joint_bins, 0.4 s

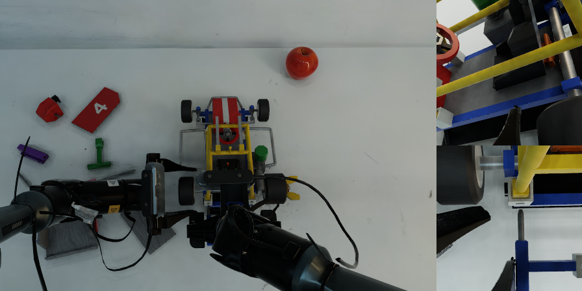R joints 52 110 -78 -23 50 62, 309 -2 80, 38 1 -92, 3 -100 0, 87. L joints -4 117 -57 87 -58 -7, 383 75 66, 26 -86 -44, -87 -1 -49, 72. Camera 97 23 684, 53 0 -85, -1 -100 0

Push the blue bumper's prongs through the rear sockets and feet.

128 128 128 128 128 128 118 128 128 129 127 129 129 79
